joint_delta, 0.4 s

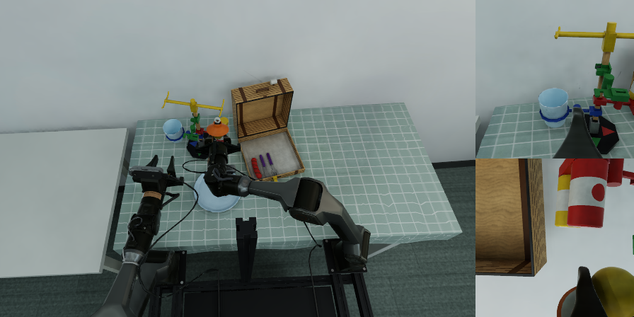R joints 68 126 -99 -81 62 -76, 380 99 210, 94 1 -33, 1 100 5, 33. L joints -5 43 -18 3 -11 -2, 270 264 257, 98 -13 -15, -13 -99 -5, 44. Camera -155 49 981, 50 -1 -87, -7 -100 -2

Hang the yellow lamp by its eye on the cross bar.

R493503498497495497467 L500501500502501495501
